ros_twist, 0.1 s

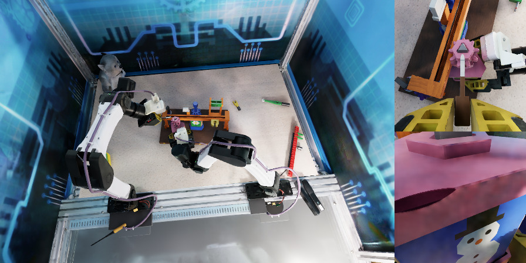R 307 73 42, 95 19 -24, 20 -98 2, 64. L 301 147 209, 12 -62 -78, -99 -13 -5, 11. Camera -185 9 982, 46 -2 -89, -9 -100 -2

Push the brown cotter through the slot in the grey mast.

right_twist: {linear: {x: 0.000, y: 0.000, z: 0.000}, angular: {x: 0.03, y: -0.02, z: 0.00}}
right_gripper: {position: 0.024}
left_twist: {linear: {x: 0.000, y: 0.002, z: -0.006}, angular: {x: 0.02, y: 0.02, z: -0.01}}
left_gripper: {position: 0.000}
